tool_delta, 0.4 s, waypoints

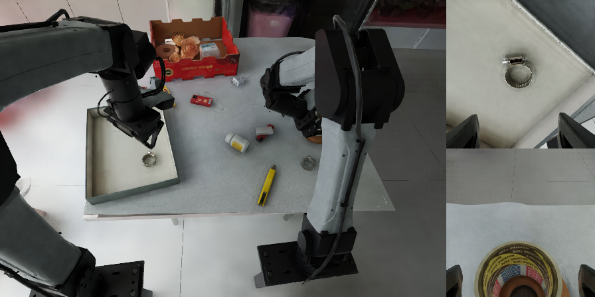R 325 491 462, 90 43 7, 7 2 -100, 86. L -168 445 333, 0 100 0, 84 0 -55, 59. Camera 556, 5 82 57, 100 -6 0

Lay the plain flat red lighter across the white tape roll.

R515490433507495496499 L485478485503510480501
